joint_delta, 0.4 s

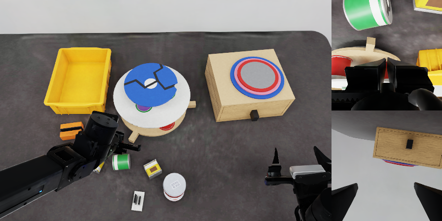R joints 1 3 0 -9 6 -8, 244 -323 129, 97 -8 -24, 4 99 -16, 88. L joints -34 83 39 -5 -14 -17, 322 134 71, 65 -16 -74, 23 97 -2, 0. Camera 6 -3 734, 51 0 -86, -1 -100 -1

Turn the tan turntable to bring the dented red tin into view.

L490540548474490497500
